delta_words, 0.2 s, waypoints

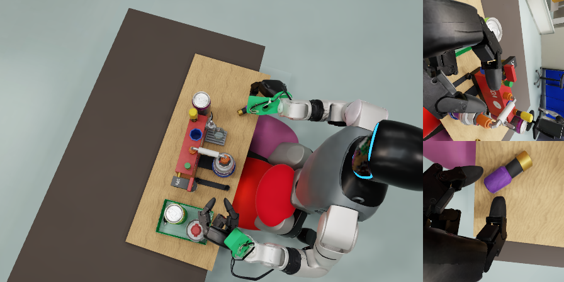R 147 1068 413, -30 94 -15, -46 -1 89, 34, tips 3 63 134, 1 107 126, -42 41 60. L 19 896 71, 4 8 100, 100 0 -4, 21, tips 5 -71 129, 2 -100 124, -42 -41 59. Camera 1110, 0 97 26, 100 0 0

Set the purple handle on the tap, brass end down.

R left 3 down 9 near 1 tipaway 0 open 7t500501500i500499500m500500500 L right 0 tipaway 0 open 6t500500500i500501500
